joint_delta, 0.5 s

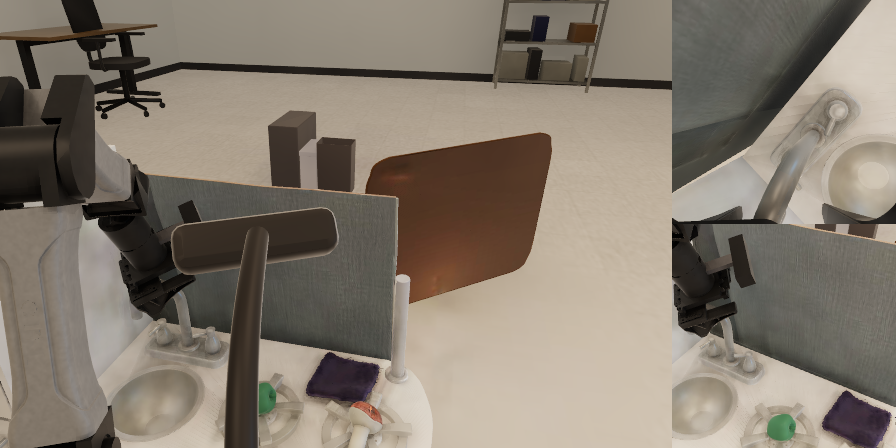R joints 27 111 70 -26 13 74, 380 193 137, 44 -3 -90, -69 -65 -32, 70. Camera -190 -291 616, 86 23 -45, 25 -97 0

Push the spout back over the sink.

R505527485545519516499
